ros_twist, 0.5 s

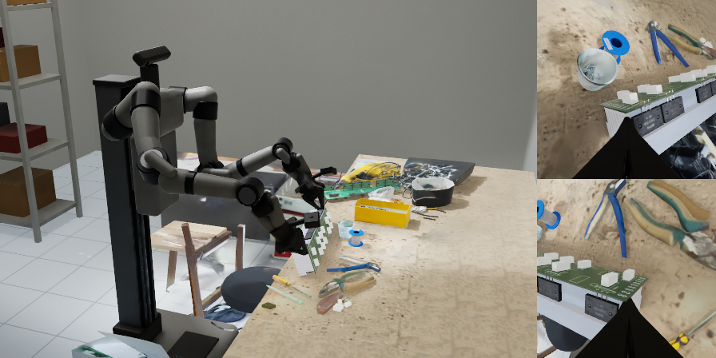R 595 -248 83, 47 46 -76, 32 -89 -34, 0. L 560 65 85, 62 -51 -59, -31 -85 42, 0. Camera 1003 -1653 833, -32 88 -34, 94 34 0

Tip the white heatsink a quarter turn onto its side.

right_twist: {linear: {x: 0.003, y: -0.046, z: 0.004}, angular: {x: 0.01, y: 0.00, z: 0.00}}
right_gripper: {position: 0.000}
left_twist: {linear: {x: 0.001, y: 0.034, z: 0.010}, angular: {x: -0.01, y: 0.00, z: -0.01}}
left_gripper: {position: 0.000}
